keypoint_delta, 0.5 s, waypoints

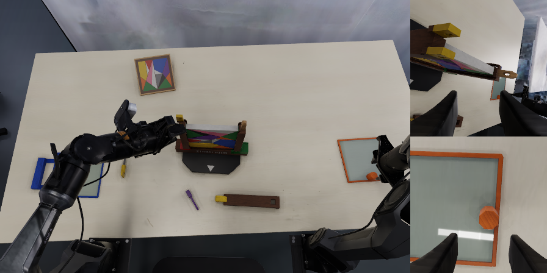R 510 830 223, 13 99 4, 7 3 -100, 43. L -77 629 262, 68 60 43, 58 -79 18, 34. Camera 907, -1 93 37, 100 1 0

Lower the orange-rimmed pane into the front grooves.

R511558500500502496500498487 L499499500503496502498503500
